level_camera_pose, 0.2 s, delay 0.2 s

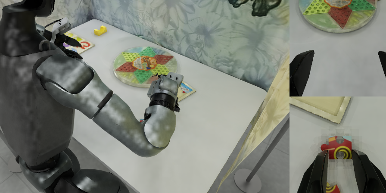R 87 543 515, 28 82 50, 87 0 -49, 28. L -242 452 707, 79 58 19, 25 -1 -97, 81. Camera 579, 0 70 72, 100 0 0
R522636379528582550587500451028 L440613427579558519525499403081

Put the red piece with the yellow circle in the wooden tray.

R527636391538583540573500431023 L440613427579558519525499403082
